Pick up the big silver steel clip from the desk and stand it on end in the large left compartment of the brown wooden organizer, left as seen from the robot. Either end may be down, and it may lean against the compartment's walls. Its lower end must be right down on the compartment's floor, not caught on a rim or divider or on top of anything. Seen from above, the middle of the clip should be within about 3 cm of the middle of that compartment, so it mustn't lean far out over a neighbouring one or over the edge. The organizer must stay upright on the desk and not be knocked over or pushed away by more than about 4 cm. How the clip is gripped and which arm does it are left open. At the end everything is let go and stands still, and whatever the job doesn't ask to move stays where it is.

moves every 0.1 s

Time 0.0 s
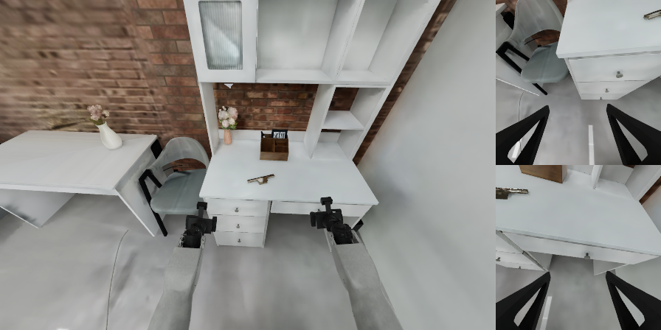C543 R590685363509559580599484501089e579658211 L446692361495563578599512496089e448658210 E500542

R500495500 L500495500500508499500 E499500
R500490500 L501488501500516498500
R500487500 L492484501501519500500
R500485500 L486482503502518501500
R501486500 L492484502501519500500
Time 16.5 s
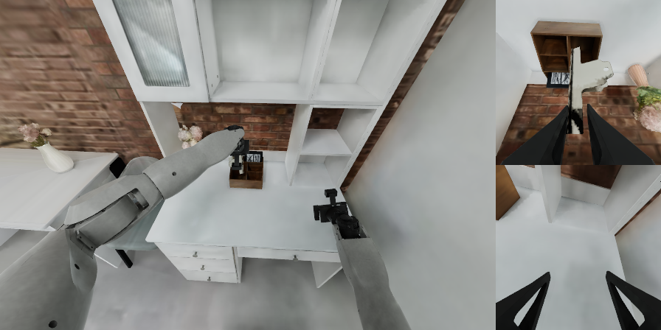C542 R588669362509559580599483502089e580655211 L487632414502582558400500504029e418591298 E500542

Le496489503
L498494503
L496491504
L495494503
L495497502
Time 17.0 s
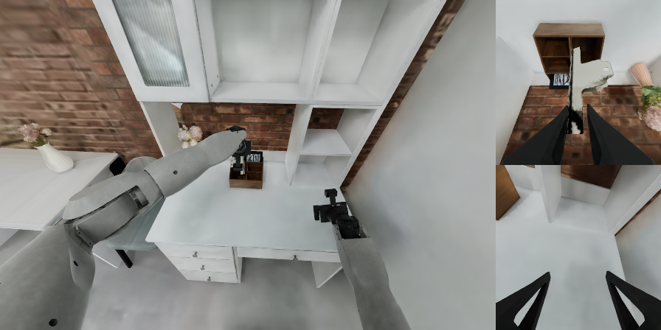C542 R588669362509559580599483502089e580655211 L488633413502582558400499505029e418589299 E500542

L496498501
L499498501
hold
hold
hold
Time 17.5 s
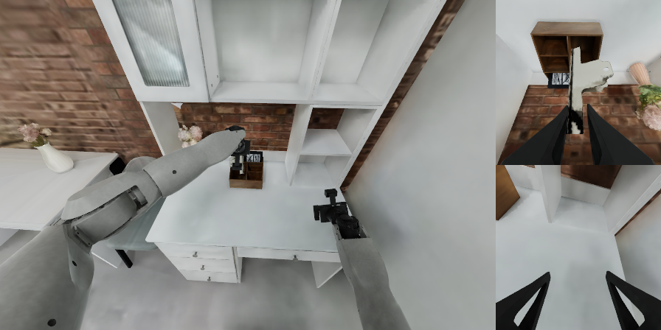C542 R588669362509559580599483502089e580655211 L488632414502581558400499505029e418589299 E500542

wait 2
L500504515500500499490
L500507529500500498490
L499507528
L505516519
L509527515e520498508
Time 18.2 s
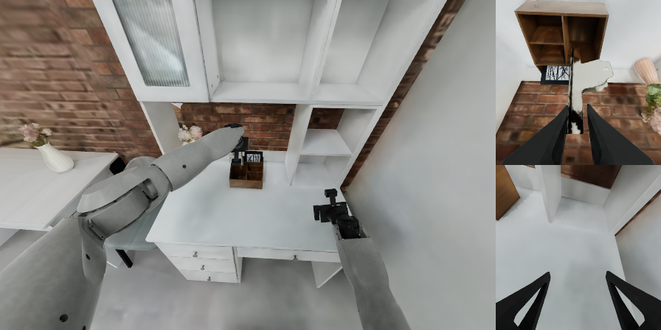C542 R588669362509559580599483502089e580655211 L487636425504581559400502504029e424588302 E500542

L512536508e519502506
L509534502
L505522501
L503520500
L502519500
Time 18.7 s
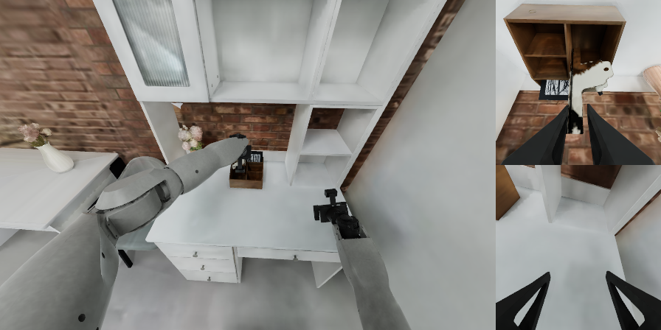C542 R588669362509559580599483502089e580655211 L490648426504581559400501505029e430590303 E500542

L501519499
L501517498
L502514498
L502512498
L502510499
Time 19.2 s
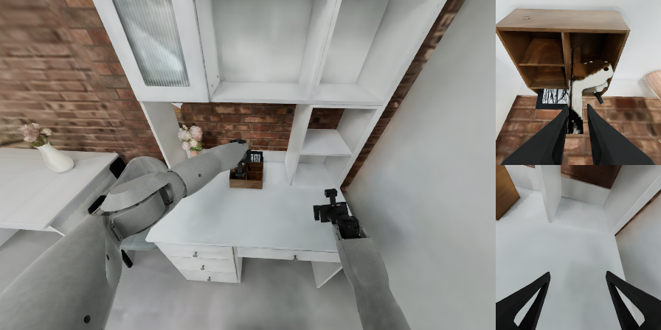C542 R588669362509559580599483502089e580655211 L490654426503581558400501505029e432592303 E500542

L501510499e501498501
L500511499e501498501
L500507499
L501503500
L502502500
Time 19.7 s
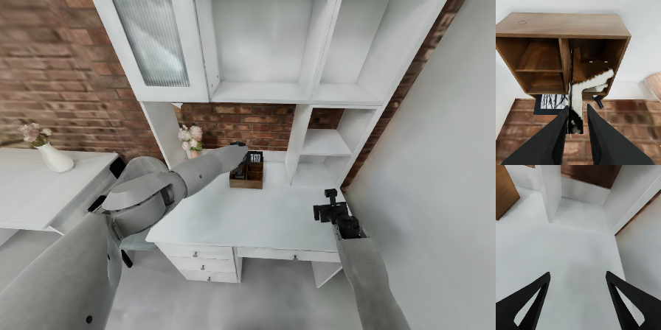C542 R588669362509559580599483502089e580655211 L489657426503581558400501505029e432591303 E500542

L502501500
L502501499
L503501499
L502501500
L502501500
L502501499
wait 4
L499501500500500499540
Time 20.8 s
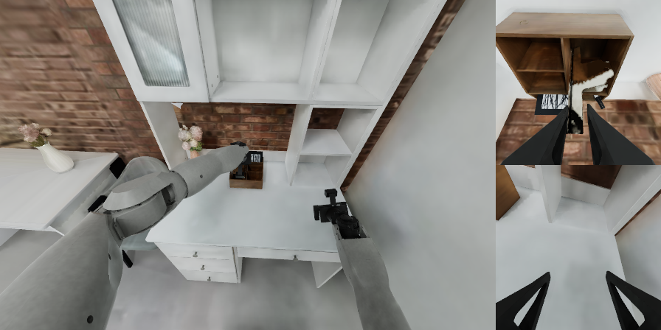C542 R588669362509559580599483502089e580655211 L490658426504581558400501505031e432592303 E500542

L499501500500500499540
L499500500500500500540
L499500500500500500537
L500500500500500500522
L499500500500500500510
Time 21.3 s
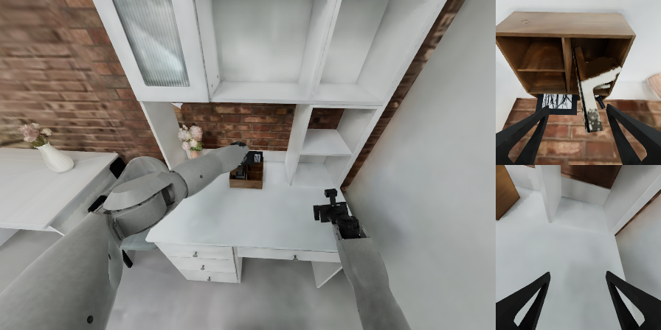C542 R588669362509559580599483502089e580655211 L490658426504581558400501505089e432591303 E500542

hold
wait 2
L495495496
L492489492
L490477484
L491468477
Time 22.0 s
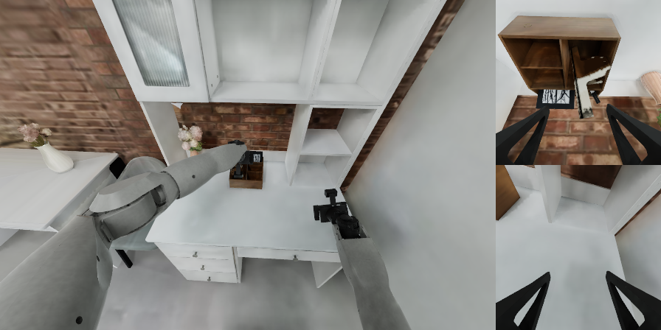C542 R588669362509559580599483502089e580655211 L487652422503581559400501504089e426590301 E500542

L494463474
L495463475
L497478485
L499493494
hold
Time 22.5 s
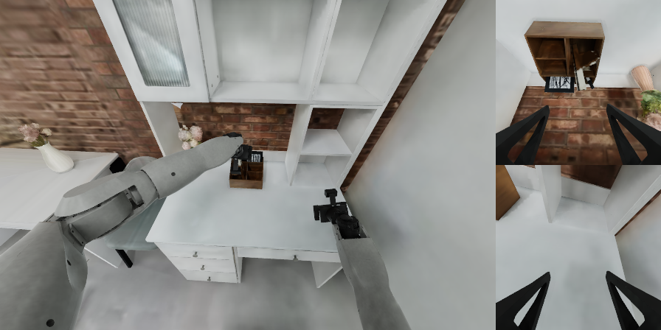C542 R588669362509559580599483502089e580655211 L486638415504580560400502504089e415587298 E500542

L502502499
L502503499
L502502498
L502502498
L502501499
hold
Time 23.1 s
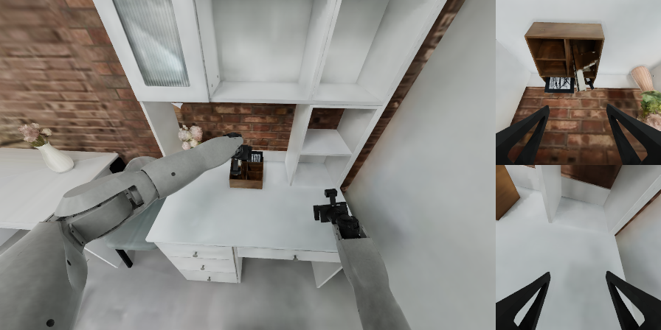C542 R588669362509559580599483502089e580655211 L486639415504580559400502505089e415587298 E500542

hold
hold
hold
hold
hold
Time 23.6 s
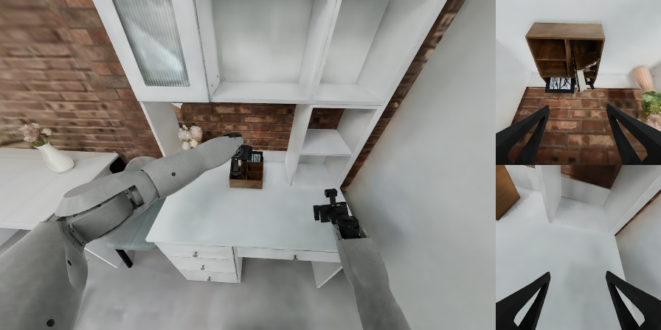C542 R588669362509559580599483502089e580655211 L486639414504580559400502505089e415587298 E500542

hold
hold
hold
hold
hold
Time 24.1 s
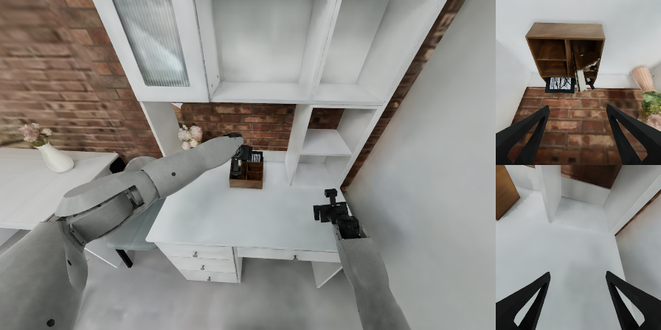C542 R588669362509559580599483502089e580655211 L486639414504580559400502505089e415587298 E500542

done
